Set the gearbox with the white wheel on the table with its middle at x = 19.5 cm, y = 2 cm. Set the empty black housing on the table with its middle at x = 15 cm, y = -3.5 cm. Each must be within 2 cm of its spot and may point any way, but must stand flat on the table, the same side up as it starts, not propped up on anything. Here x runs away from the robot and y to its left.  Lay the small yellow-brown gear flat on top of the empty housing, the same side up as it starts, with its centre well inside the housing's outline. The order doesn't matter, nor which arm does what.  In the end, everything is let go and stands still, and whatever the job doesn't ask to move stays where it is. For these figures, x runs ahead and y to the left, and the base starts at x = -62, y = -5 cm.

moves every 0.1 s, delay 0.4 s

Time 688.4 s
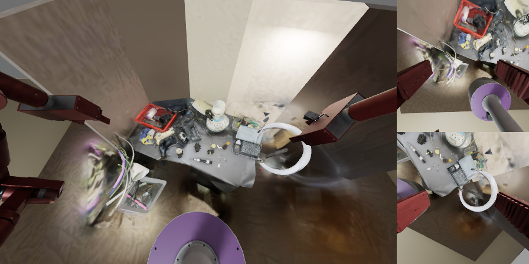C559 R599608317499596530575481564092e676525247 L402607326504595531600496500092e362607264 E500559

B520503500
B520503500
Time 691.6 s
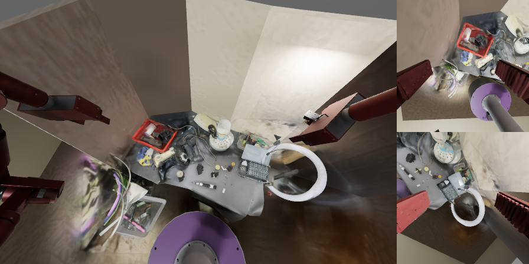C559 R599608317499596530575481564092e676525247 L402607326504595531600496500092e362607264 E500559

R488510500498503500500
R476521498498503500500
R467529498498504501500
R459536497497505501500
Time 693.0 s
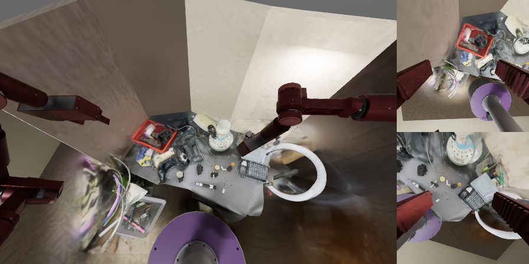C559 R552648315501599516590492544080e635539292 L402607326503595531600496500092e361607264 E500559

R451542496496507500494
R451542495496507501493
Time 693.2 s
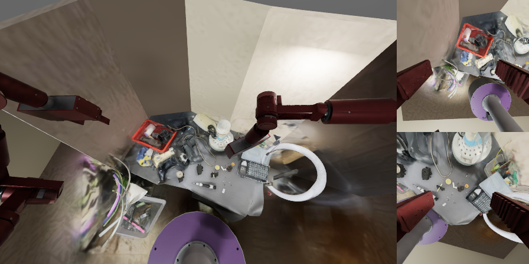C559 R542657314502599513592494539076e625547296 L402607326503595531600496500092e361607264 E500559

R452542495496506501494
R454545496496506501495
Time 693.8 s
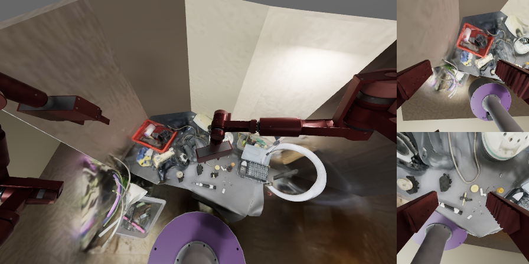C559 R513684313501600504597498524065e594571298 L401607326503595531600496500092e361607264 E500559

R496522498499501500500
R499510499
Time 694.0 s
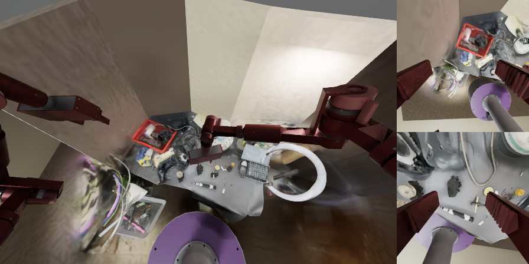C559 R507694312501600502598499521065e587579296 L401607326503595531600496500092e361607264 E500559

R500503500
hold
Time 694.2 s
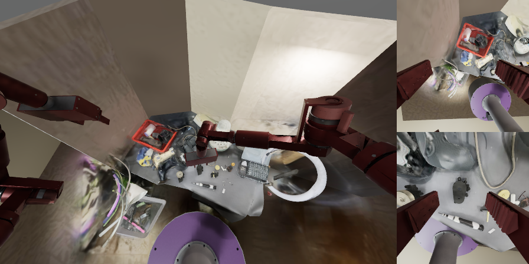C559 R505700311500600501598500520065e585582294 L401607326503595531600496500092e361607264 E500559

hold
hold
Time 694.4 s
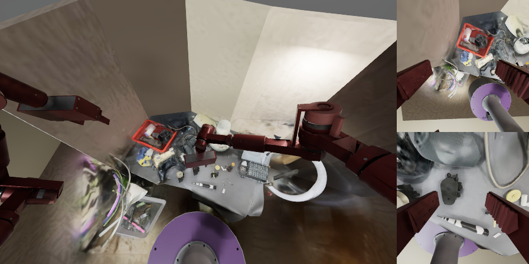C559 R505702312501600500598499519065e583584293 L401607326503595531600496500092e361607264 E500559

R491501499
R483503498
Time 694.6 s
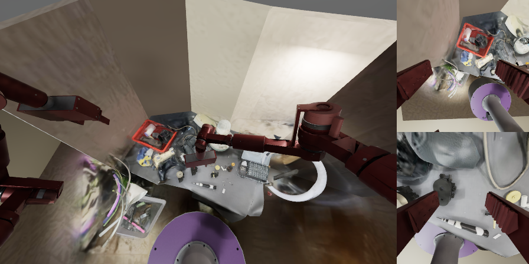C559 R505702312500600500598500519065e583584293 L401607326503595531600496500092e361607264 E500559

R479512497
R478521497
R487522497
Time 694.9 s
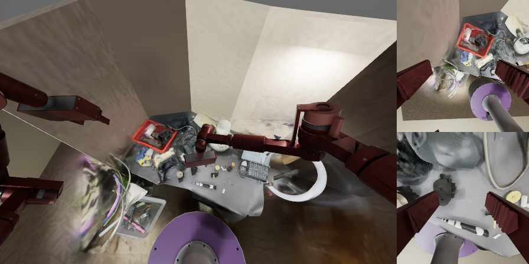C559 R504703312501600501598499519065e582585293 L401607326503595531600496500092e361607264 E500559

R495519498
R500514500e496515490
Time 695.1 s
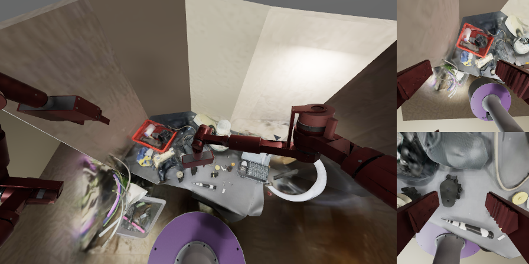C559 R498706311501600501598499519065e576587290 L401607326503595531600496500092e361607264 E500559

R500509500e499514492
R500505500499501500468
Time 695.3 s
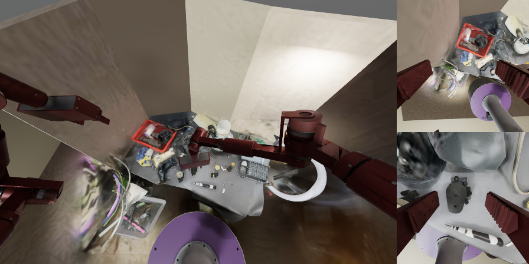C559 R496709310500600501598500520065e573589289 L401607326503595531600496500092e361607264 E500559

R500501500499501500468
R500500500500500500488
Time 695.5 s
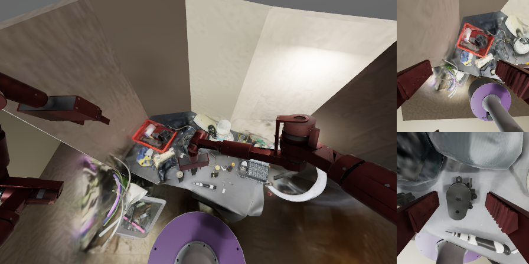C559 R496713311500600501598500520065e572593286 L402607326503595531600496500092e361607264 E500559

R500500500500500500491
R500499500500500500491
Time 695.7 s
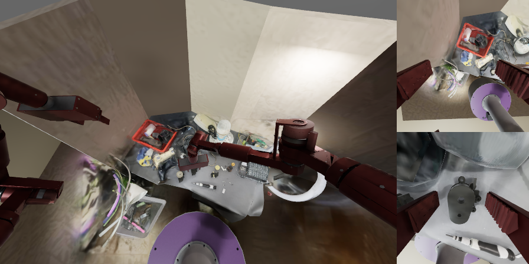C559 R496714311500600500598500519045e572594286 L402607326503595531600496500092e361607264 E500559

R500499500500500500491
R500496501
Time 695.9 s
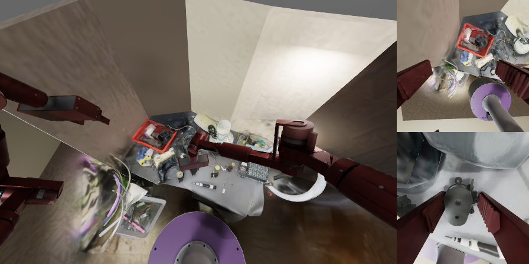C559 R496714311500600500598500519043e572594286 L402607326503595531600496500092e361607264 E500559

R500493501
R500491500
R500491501
R500495501
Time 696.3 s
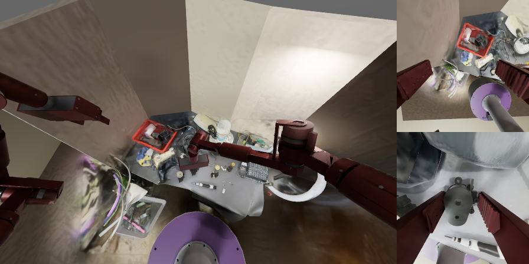C559 R496714310500600500598500519043e572594286 L402607326503595531600496500092e361607264 E500559

R500498501
hold
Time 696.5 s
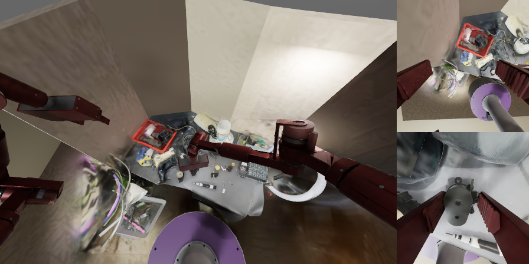C559 R496712310500600499598500519043e572593286 L402607326503595531600496500092e361607264 E500559

hold
R506499495501508500507
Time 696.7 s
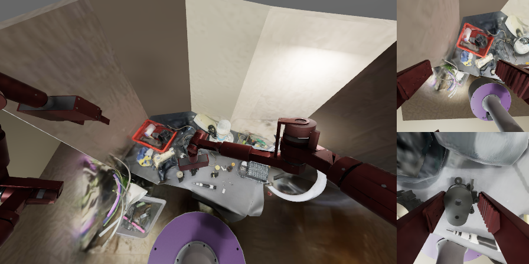C559 R496711310500600500598500519043e573593287 L402607326503595531600496500092e361607264 E500559

R512499491501516500500
R521500486500521500500
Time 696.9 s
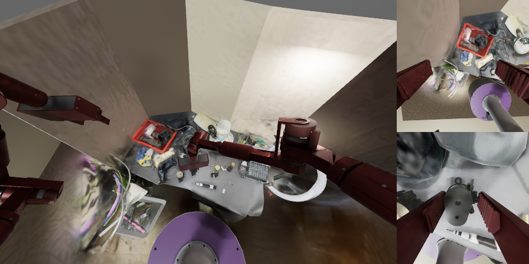C559 R496711309500600500599500516043e574593287 L402607326503595531600496500092e361607264 E500559

R527500483500524500500
R523502486500519499500
R517503489501513499500
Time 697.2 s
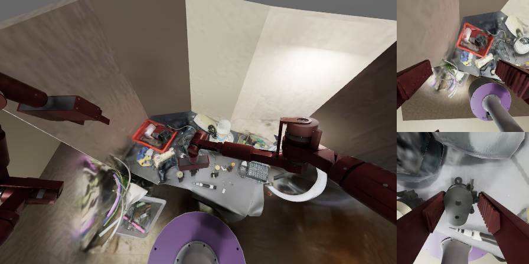C559 R498711308500600500600500506043e577593288 L402607326503595531600496500092e361607264 E500559

R509506494501507500500e511509496
R504508498e505510495
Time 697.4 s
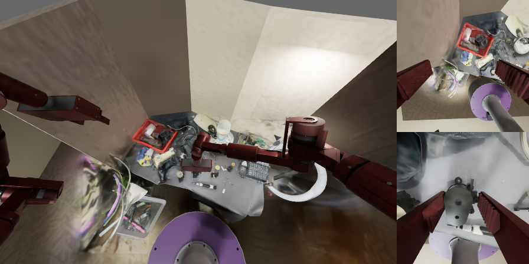C559 R503711304500600500599500488043e582593288 L402607326503595531600496500092e361607264 E500559

R502507499
R501505500
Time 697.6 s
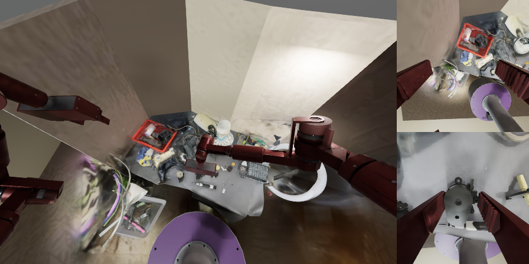C559 R507711302501600501597499477043e587594288 L402607326503595531600496500092e361607264 E500559

R500502501500500500514
R499500501500499500512
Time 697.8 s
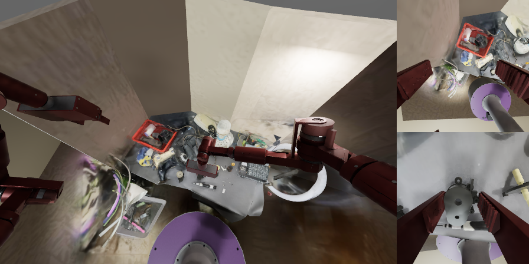C559 R508713301501600501597500476043e587595288 L402607326503595531600496500092e361607264 E500559

hold
hold
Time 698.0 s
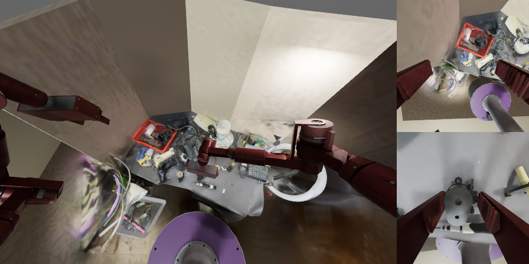C559 R508714302501600501597499476047e588596287 L402607326503595531600496500092e361607264 E500559

hold
hold
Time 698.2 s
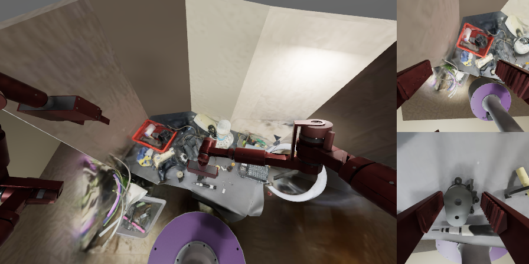C559 R508714302501600501597499476056e587596287 L402607326503595531600496500092e361607264 E500559

hold
hold
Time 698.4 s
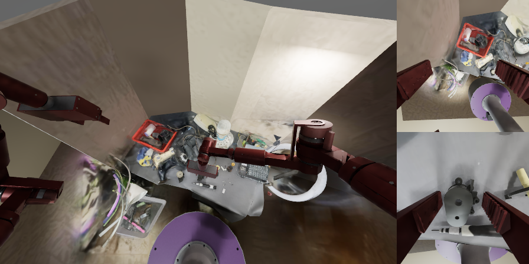C559 R508714301501600501597499477055e588596287 L402607326503595531600496500092e362608264 E500559

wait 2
R500493500 L506505498499501500500
R500485500 L512510496498502501500
R507473503500501500500 L523521492497503501500e495500495
R515465507500502500500 L532530489497504501500e495503492
R535476514500508500500 L537537486497505501495
R551490519500513500500 L543542485496505501495
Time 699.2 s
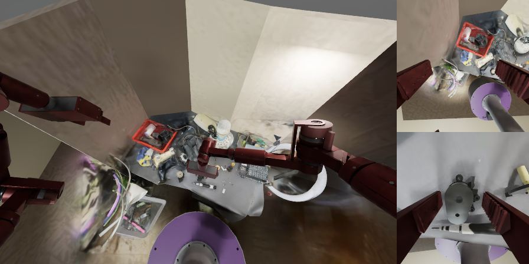C559 R508712300501600500597500477055e589595288 L404609325503596529600497499092e362608264 E500559

R559499522500517499492 L546543484495506501493
R558501521500519500492 L546543484495506502495e517512497
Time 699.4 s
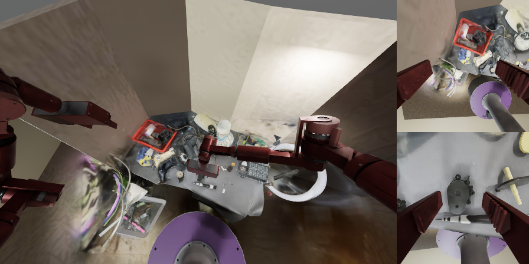C559 R512703302500600500597500474055e595591291 L412617322503596527600498495091e362610262 E500559

R558502521500520500491 L546543484495506502493e518511498
R558503520500521500493 L545542485495506501494
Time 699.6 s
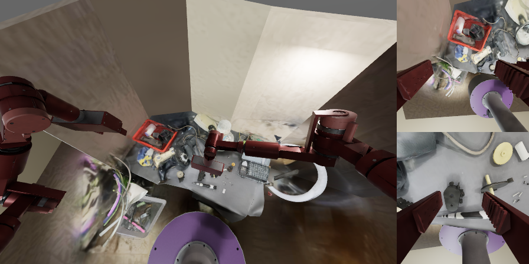C559 R524702306501600500593499463053e604589291 L422626319504597524600498491087e366613261 E500559

R552503518500521500492 L545542485495506501492
R546502516500520500493 L545543484495506502494
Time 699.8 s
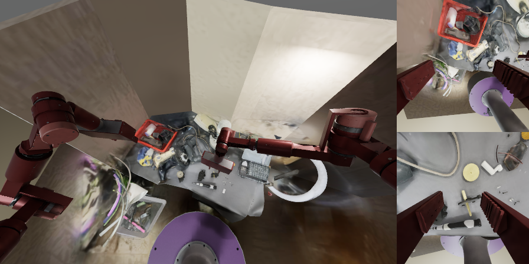C559 R536703310501600500587499451047e614587290 L431635316503598520599499487082e370616260 E500559

R532501511500516500495 L546543484495506502493
R521500508500512500500 L546543484495506501494
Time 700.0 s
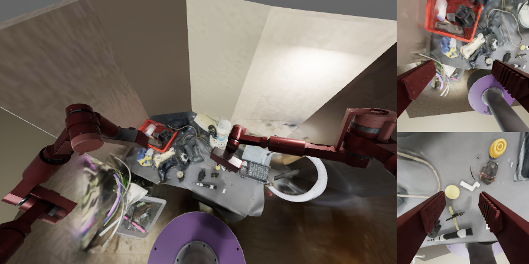C559 R545704314501600499581499441044e621586289 L439642314503598517599499484079e373618260 E500559

R510500504500506500500 L544544485495506501492
R503500501 L541546486496506501494
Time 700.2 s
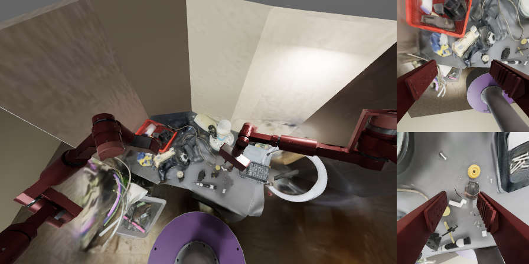C559 R554704317501600500571499429039e628585287 L448651310503599513598500479074e379620259 E500559

L534551488496505501494
L528556489496505501495
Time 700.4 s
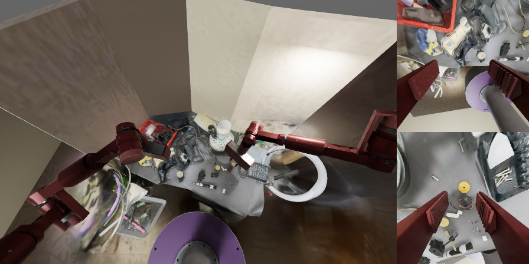C559 R558704319500600500564499423037e631584286 L458660307502600510597500475069e385622259 E500559

L517554493497504501500
L509550496497503501500
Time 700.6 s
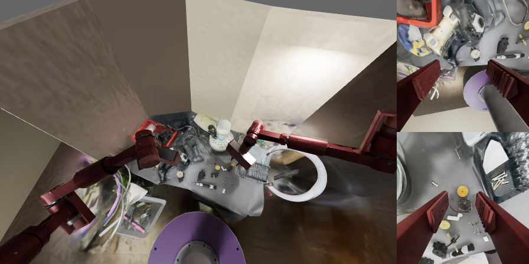C559 R559704319501600500563499422037e632584286 L468673304502600506595500470063e391625258 E500559

L503536499498502501500
L501523500
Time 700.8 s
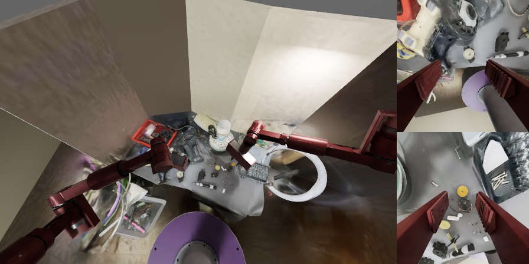C559 R559704319501600500563499422037e632584286 L473685302501600503594500467060e395626256 E500559

L500510500
L499502500
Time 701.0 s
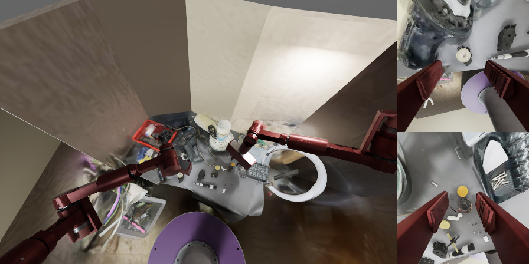C559 R559704319501600500563499422037e632584286 L474694301500600501594500465060e396627255 E500559

hold
hold
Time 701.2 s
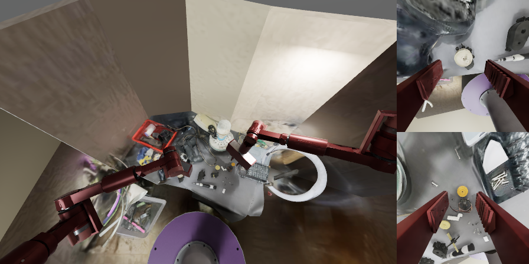C559 R559704319501600500563499422037e632584286 L475698301500600500594500465060e397628254 E500559

hold
hold
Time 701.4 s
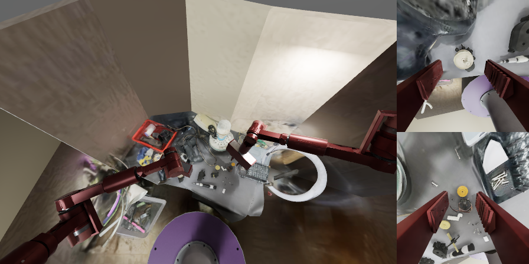C559 R559704319501600500563499422037e632584286 L475699301500600500594500465060e397628254 E500559

R499508500501496500500 L501508501499501500500
R498517500501492500500 L501517500
R498521499500493499500 L500520500
R499521499500496499500 L500520500
R499516499 L500515500
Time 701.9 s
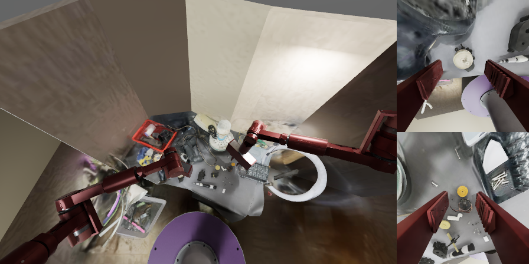C559 R559705320500600500564500423037e631585285 L475700302500600500593500464060e397628254 E500559

R500511500 L500510500
R500505501500500500474 L500504500500500501467
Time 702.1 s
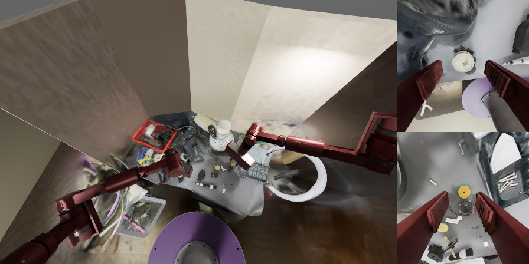C559 R559709320501600500568500427037e629587285 L475704301500600499593499464060e397628253 E500559

R500501500500500500474 L500501501500500501467
R500499500500500500490 L500500501500500500487
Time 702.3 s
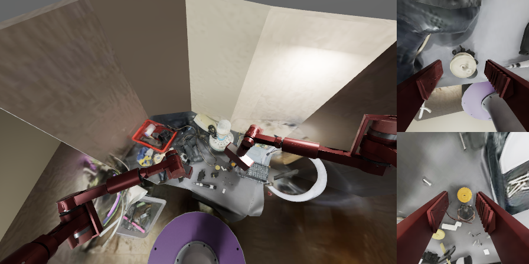C559 R558713319501600500569500428037e627589285 L475708301500600499593499464060e398629253 E500559

R500499500500500500491 L500500500500500500490
R500500500500500500491 L500499500500500500490
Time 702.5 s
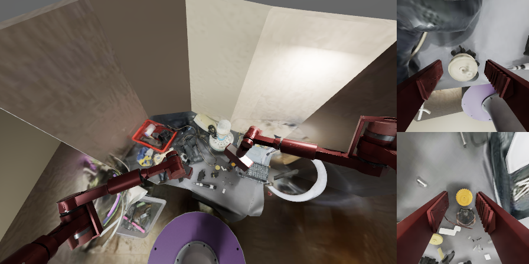C559 R559714319501600500569499428021e627590285 L475709301500600499593500464039e398629253 E500559

R500500501501500500491 L500499501501500500490
R500491501 L500496501
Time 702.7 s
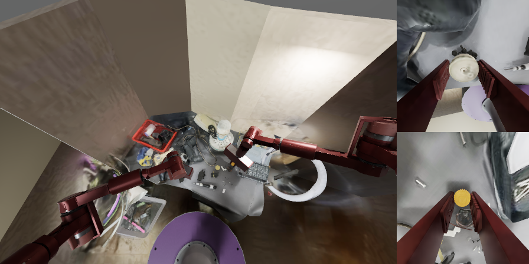C559 R559714319501600500569499428021e627590285 L475709301500600499593500464038e399629253 E500559

R500482500 L500493501
R500479500 L500491500
R500479502 L500491500
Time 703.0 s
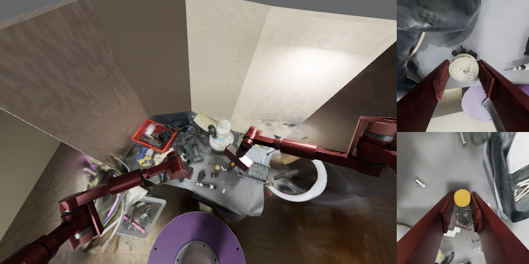C559 R558714319501600501569500428021e627590285 L475709301500600500593500464038e399629253 E500559

R500488501 L500495501
R500496501
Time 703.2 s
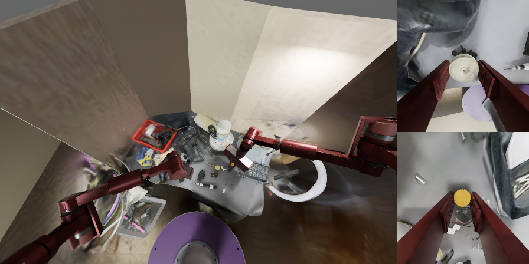C559 R558711318501600500570500428021e629588285 L475708301500600500593500463038e398629253 E500559

hold
hold
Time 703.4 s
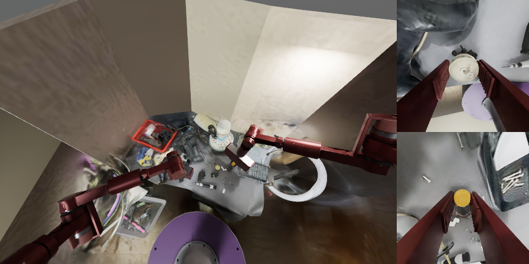C559 R558708318501600500570500428021e629586286 L475706301500600500593500463038e398629253 E500559

hold
L503499501500488500507
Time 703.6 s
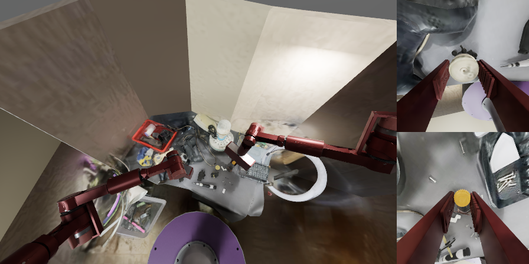C559 R558706319501600501570500428021e630585286 L475706301500600500593500463038e398629253 E500559

L506499501500477500500
L514499502500468500500
L518500504500461500500
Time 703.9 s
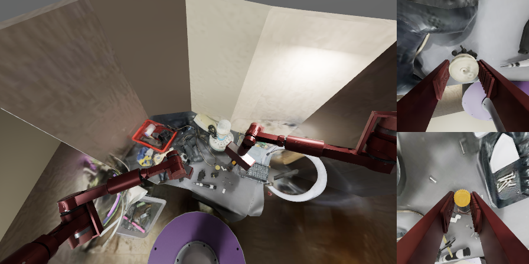C559 R558706319501600501570500428021e630585286 L475706301500600500594500467038e399629253 E500559

L521500507500456499500
L522499508500453499500
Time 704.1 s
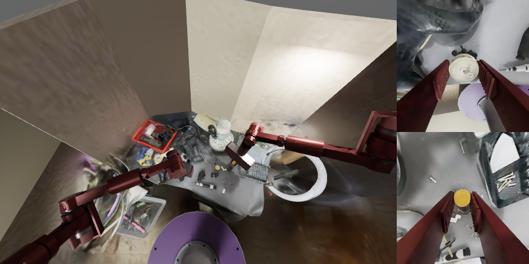C559 R558706319501600501570500428021e630585286 L476705302500600500598500480038e401630252 E500559

L522499510500452500500
L521499511500452500500
